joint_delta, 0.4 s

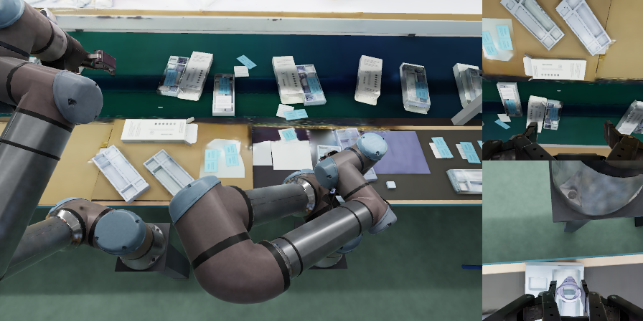R joints 28 -141 159 -107 -90 -57, 184 -368 57, 0 1 -100, 8 100 1, 34. L joints 73 -127 111 -103 -81 -16, 375 367 436, 50 0 -86, -2 100 -1, 88. Camera -175 -5 930, 49 -3 -87, -1 -100 2

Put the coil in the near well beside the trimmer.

R502541538416498512466
